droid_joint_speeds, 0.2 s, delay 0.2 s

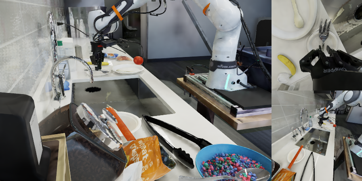R joints -44 49 12 -82 -10 131 5, 597 -410 211, 0 1 -100, 57 82 1, 30. Camera 639 931 553, -20 -92 -35, -98 21 0

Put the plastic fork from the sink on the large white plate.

[0.02, -0.56, 0.04, -0.59, 0.07, 0.04, 0.19, 0.65]
